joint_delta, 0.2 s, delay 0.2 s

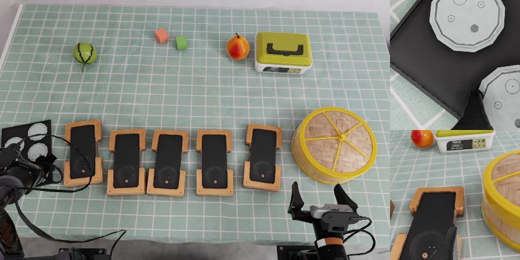R joints 1 1 -1 -1 24 8, 175 -311 137, 95 -4 -30, -5 -100 -3, 100. L joints 23 88 -30 48 17 -72, 249 450 18, 28 33 -90, 75 -66 -1, 53. Camera 9 -4 872, 40 -1 -91, -1 -100 1

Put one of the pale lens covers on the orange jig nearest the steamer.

R474622423498520500500 L496461475389550609487
